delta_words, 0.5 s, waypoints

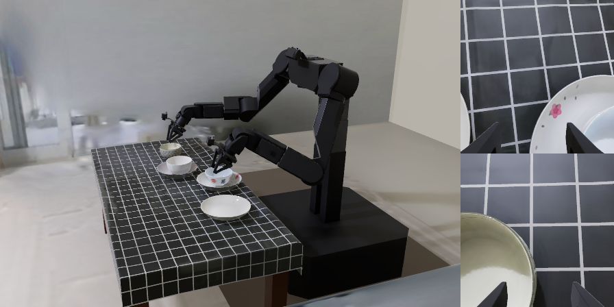R -312 730 2214, -55 81 -23, -34 4 94, 42. L -61 678 1685, -60 80 0, -21 -16 96, 42. Camera 808, 0 34 94, 100 0 0

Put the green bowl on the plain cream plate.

R left 8 down 24 near 12 ccw 1 close 42 L right 0 open 1
